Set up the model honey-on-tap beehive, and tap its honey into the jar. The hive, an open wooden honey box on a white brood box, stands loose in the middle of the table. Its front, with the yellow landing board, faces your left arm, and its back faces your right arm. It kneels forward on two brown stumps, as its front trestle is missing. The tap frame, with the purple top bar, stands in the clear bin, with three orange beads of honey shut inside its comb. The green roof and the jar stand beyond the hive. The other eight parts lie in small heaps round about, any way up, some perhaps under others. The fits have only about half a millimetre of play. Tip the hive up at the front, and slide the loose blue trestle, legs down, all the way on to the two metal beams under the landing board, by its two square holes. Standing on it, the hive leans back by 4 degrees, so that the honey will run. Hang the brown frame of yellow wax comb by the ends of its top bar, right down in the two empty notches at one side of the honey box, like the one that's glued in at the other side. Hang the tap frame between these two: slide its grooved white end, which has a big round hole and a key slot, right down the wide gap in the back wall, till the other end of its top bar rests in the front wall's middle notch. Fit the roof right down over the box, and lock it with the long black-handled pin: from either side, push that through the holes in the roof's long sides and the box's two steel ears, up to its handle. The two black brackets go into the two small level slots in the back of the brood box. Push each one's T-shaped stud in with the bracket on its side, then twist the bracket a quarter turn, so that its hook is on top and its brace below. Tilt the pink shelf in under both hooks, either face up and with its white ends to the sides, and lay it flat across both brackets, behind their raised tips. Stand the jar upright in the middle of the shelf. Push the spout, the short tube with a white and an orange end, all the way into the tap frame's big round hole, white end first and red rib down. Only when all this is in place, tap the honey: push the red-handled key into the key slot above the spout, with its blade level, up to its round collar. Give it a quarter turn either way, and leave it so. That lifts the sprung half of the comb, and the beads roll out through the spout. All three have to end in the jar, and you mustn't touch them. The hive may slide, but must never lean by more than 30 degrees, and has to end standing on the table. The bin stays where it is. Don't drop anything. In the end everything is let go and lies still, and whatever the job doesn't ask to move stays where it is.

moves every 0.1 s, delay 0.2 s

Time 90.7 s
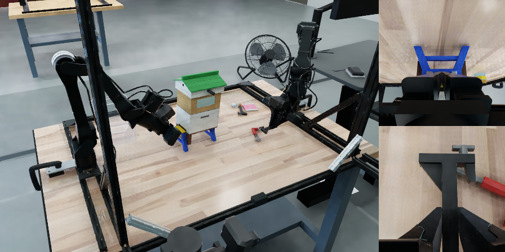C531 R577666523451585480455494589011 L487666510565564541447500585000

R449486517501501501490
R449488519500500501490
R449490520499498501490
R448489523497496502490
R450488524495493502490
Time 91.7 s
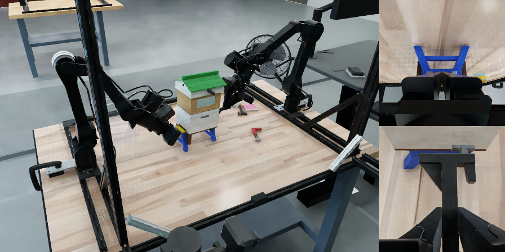C531 R533654541451581468446500584011 L487666510565564541447500585000

R497499499
hold
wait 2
R498499498
R496498497
R497499498
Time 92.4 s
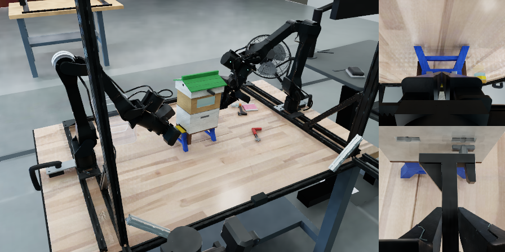C531 R532654540451581469446500584011 L487666510565564541447500585000

R497500498
R496500498
R496499498
R496499497
R496500498
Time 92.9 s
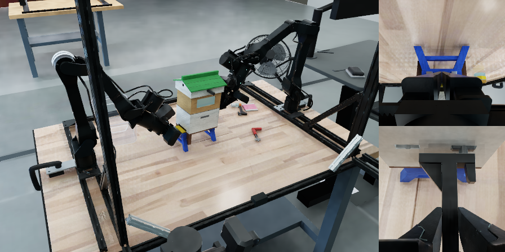C531 R530654539451581469446500584011 L487666510565564541447500585000

R496499498
hold
hold
hold
hold
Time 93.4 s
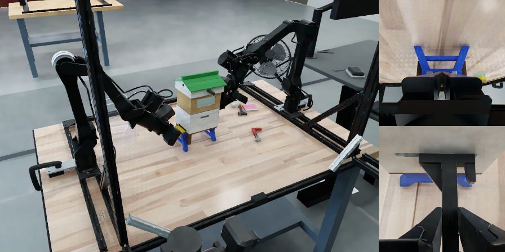C531 R529654538451581469446500584011 L487666510565564541447500585000

R500501500506501504490
R500501500512502508490
R500502500515502510490
R499501500515502510490
R499501500515502510490
R500501500516502510490
R500502500516502510490
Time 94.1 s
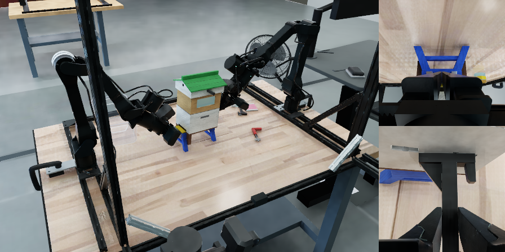C531 R529655538438578490451471582011 L487666510565564541447500585000

R499501501515502510490
R499501500515501510490
R500501501515502510490
R500501501516502510490
R499501501515502510490
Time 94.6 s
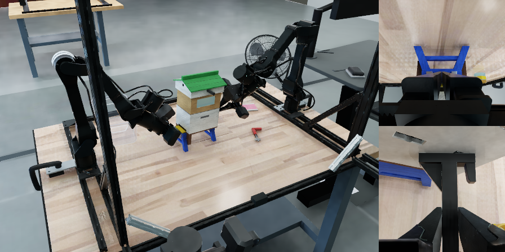C531 R528656539425566512460442571011 L487666510565564541447500585000

R500500501509501506490
R500500500503500502490
hold
hold
hold
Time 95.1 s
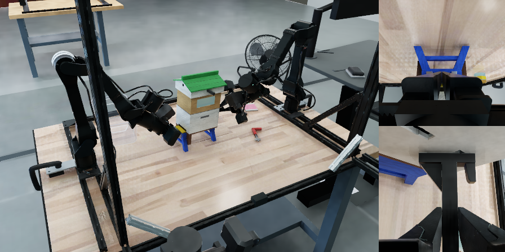C531 R528656539420556521466429562011 L487666510565564541447500585000

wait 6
R500500500500500500514
R500500499500500500511
R500500499500500500509
hold
hold
hold
hold
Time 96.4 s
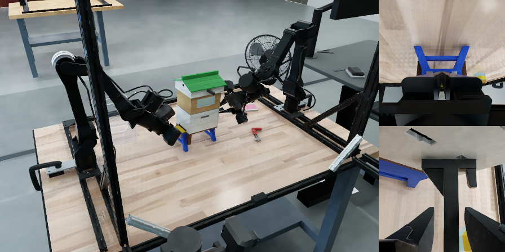C531 R528656539420556520466430562021 L487666510565564541447500585000

R500500500494500496500
R500500500487499493500
R500500499480498490500
R500500499477498488500
R500499499475498487500
R500499499474498487500
R500499498473498487500
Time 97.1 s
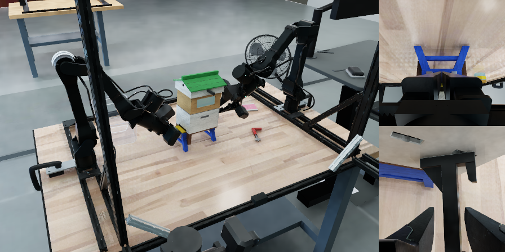C531 R528656539432573498455460580021 L487666510565564541447500585000

R500500499473498487500
R500499499474497487500
R500500499474497488500
R501500499474497488500
R501500499473497488500
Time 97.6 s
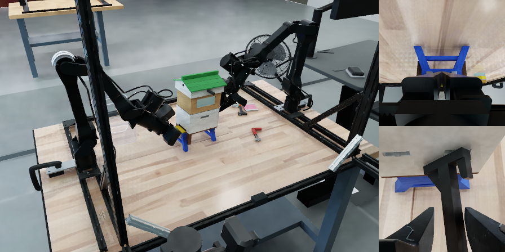C531 R528656539450577461450511586021 L487666510565564541447500585000

R501500499474496488500
R500501499474496488500
R500501499477497490500
R501500499480497491500
R501500500485498494500
